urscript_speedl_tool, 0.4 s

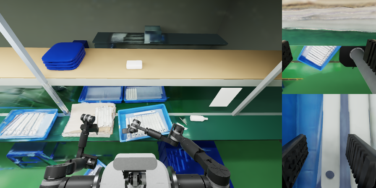R -106 1180 603, -20 87 45, 98 13 18, 40. L -452 1156 555, 1 100 -1, 100 -1 4, 80. Camera 1253, 1 72 69, 100 -2 0

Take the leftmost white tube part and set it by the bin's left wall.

speedl(in_tool([-0.015, -0.003, 0.026, 0.00, 0.00, 0.01]), a=5) # right
rq_move(127) # right
speedl(in_tool([0.000, 0.000, 0.000, 0.00, 0.00, 0.00]), a=5) # left
rq_move(0) # left
